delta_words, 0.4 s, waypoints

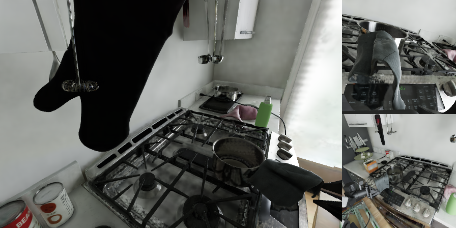R 436 424 307, -62 19 76, 70 -29 65, 57. Camera 508, -1 43 90, 100 2 0

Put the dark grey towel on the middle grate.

R left 21 up 10 away 12 ccw 1 tipleft 3 open 1
